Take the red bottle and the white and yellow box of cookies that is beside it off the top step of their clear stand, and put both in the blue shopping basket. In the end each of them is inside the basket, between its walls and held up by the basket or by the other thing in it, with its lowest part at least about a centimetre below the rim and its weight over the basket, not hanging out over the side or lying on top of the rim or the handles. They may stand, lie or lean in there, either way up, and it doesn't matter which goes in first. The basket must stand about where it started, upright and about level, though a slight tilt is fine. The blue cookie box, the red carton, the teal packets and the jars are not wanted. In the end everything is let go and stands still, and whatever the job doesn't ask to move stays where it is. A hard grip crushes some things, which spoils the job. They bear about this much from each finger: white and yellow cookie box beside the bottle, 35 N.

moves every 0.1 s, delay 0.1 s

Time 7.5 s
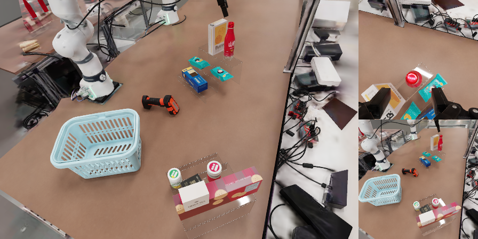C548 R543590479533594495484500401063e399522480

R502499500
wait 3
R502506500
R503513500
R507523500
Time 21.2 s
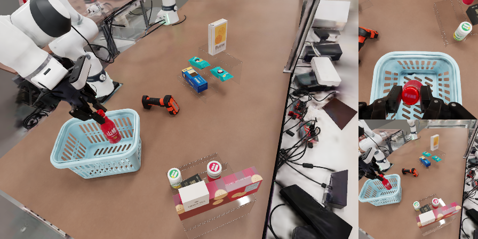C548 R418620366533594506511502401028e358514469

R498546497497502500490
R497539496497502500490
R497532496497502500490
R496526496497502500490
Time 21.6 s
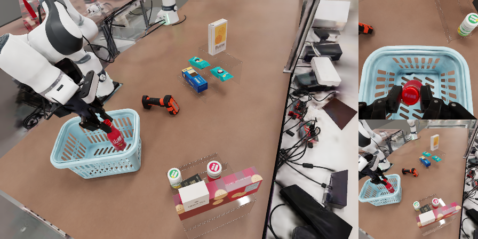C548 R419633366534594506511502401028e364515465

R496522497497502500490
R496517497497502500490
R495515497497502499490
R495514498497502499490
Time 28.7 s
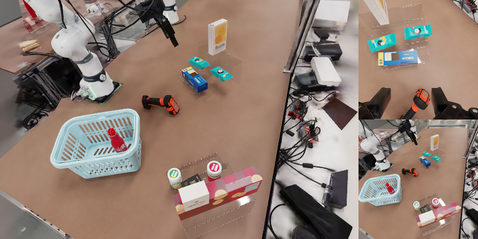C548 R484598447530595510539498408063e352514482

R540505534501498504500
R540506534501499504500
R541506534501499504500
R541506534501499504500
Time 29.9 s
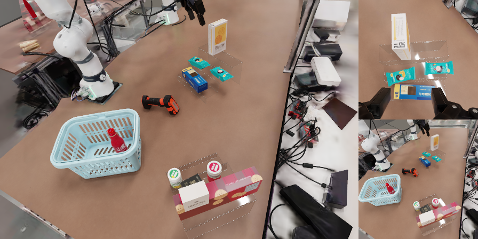C548 R512596479528595513548498413063e374514481

R539510533499498505500
R529511521499499506500
R525511519499499506500
R522511516499499507500
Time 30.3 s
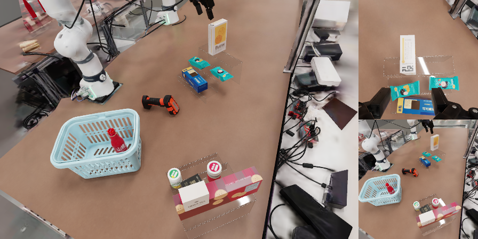C548 R523595490528595515552498414063e383516482

R521510516498500507500
R519510516498500507500
R517511514498500506500
R514512510499500506500
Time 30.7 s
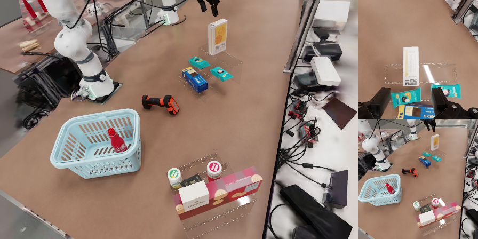C548 R528595496527595515553498415063e388517482

R510512505499501506500
R508513503499501506500
R507512503499501506500
R507512504498501507500
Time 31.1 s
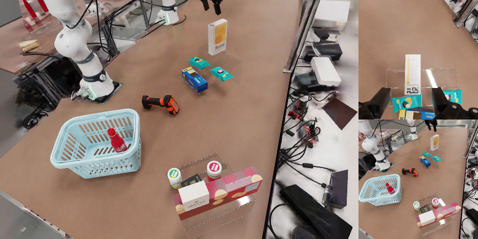C548 R530595498527595515554498416063e391518483

R507512505498501507500
R507513505498501506500
R505513503499501506500
R503514500499501506500
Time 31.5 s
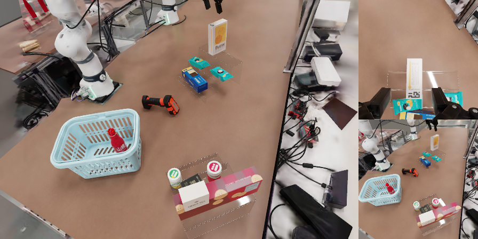C548 R532594500527595515554498416063e393519483

R502513498499501506500
R501513497499501506500
R500513497499501506500
R500513497499501506500
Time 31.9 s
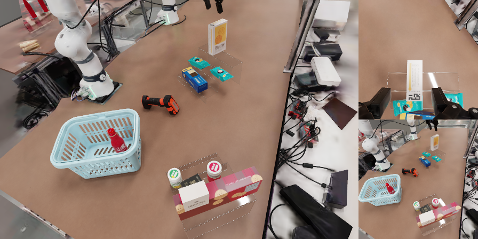C548 R532595500527595515555498416063e394519483

R500513497499501506500
R500513497499501506500
R500513497499501506500
R500513497499501506500
R501511497499502505500
R502508497499501503500
R502504498
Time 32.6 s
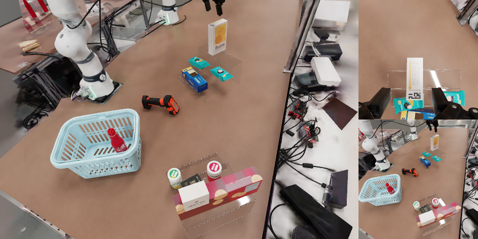C548 R532597500523596514554500416063e396520483

hold
hold
R498499499
R498499499
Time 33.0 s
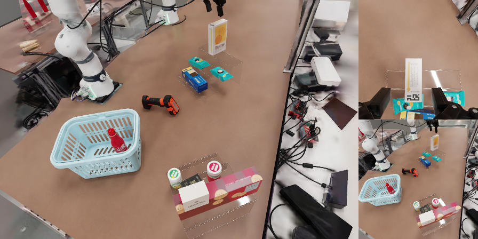C548 R533598500522596514554500416063e397521483

R498500499
hold
hold
hold
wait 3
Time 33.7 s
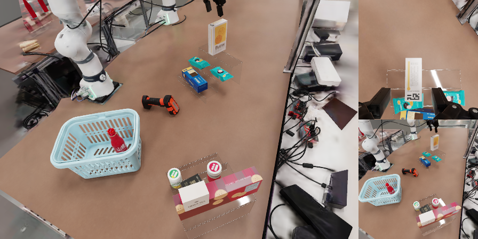C548 R533598500522597514554500416063e397521483

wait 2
R500502500
R500505501
R503515502
R506525503
R509538505
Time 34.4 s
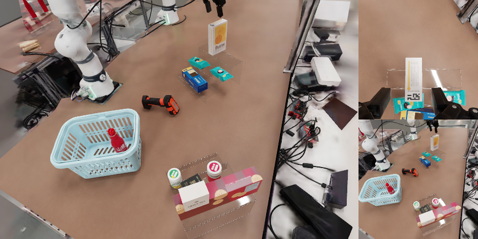C548 R533599500521597514554500416063e398521483

R513546506
R513539505
R511531504
R510522504
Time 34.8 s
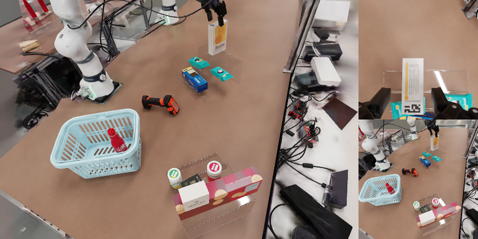C548 R535612501519597514554502416063e402524483

R508516503500501497500
R507514503500501497500
R506510503500501497470
R505507502500501497470
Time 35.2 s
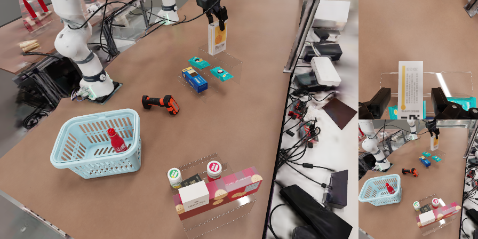C548 R536616502519597514554502416062e404525483

R505504502500501497472
R504503501499500497479
R504502501499500496485
R504502502500500496492
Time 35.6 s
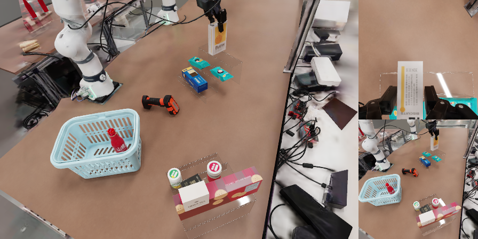C548 R536617502519597514554502416038e405525483

R504503502500501497500
R503503502500501497500
R503503502500500497500
R503503502500500497500
R503503502500500497500
R503503502500500497500
R503503502500500497500
R503503502500500497500
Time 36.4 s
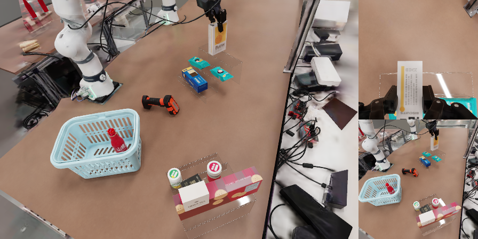C548 R536616502519597514554502416033e405525483

R502500501
R500497501
R499477500
R499457500
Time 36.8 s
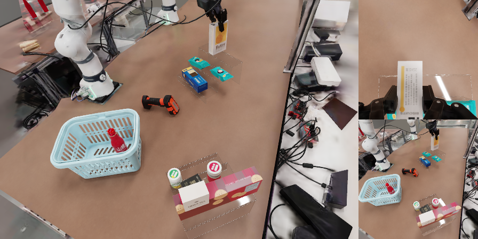C548 R537616502521597514554501416033e404525483

R498451500
R496452499
R495467499
R495481499
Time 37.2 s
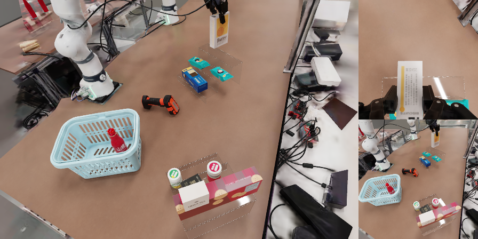C548 R538604502524596514554499416033e402524483

R495491499
R496495499
R496495499
R496495499
R496495499
R496495499
R496495499
R496495499
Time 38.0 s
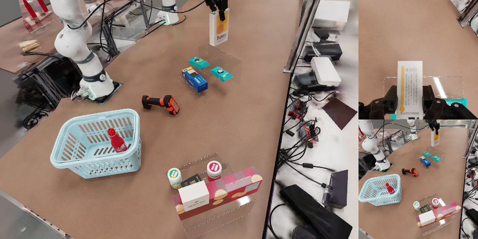C548 R538603503523596514554499416033e402523483

R498494499
R499495499
R500496498
R500499498
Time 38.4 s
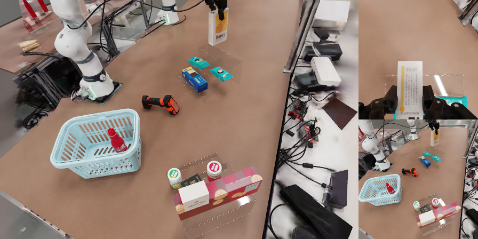C548 R537602503522597514554500416033e402523483

R500499498
hold
hold
hold
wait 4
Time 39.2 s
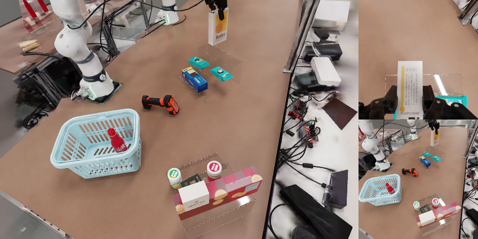C548 R537602502522597514554500416033e402523483

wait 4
R499501498
R496500496
R486500485500502500500
R475499476
R470499473500502500500
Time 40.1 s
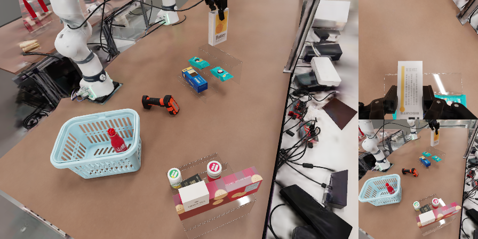C548 R536602500521597513553500415033e401523483

R462498470500502499500
R458498469501502499500
R456498469
R455499468502502498500
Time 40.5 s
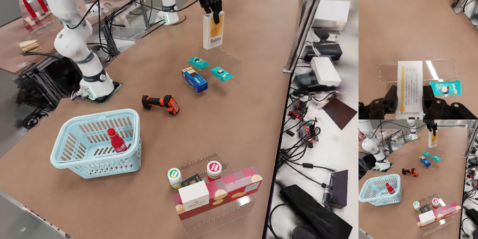C548 R528601491520597511549500413033e394520482

R455499468502502497500
R456500469502502497500
R457500470502502496500
R459500470502502496500
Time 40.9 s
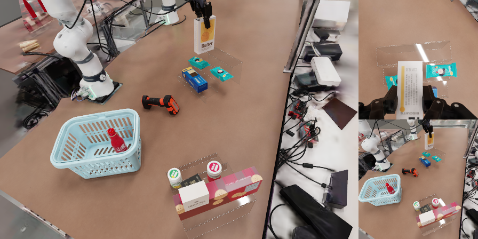C548 R517601480519598510547500411033e384516481

R460500470502502496500
R461500470502502495500
R461500470502502495500
R461500470502502495500
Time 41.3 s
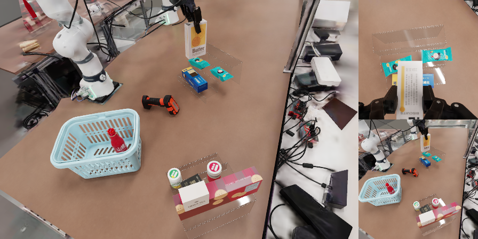C548 R506600470519598510543501410033e374514481

R461500470501502495500
R462500470501502495500
R462500471501502495500
R462500470501502496500
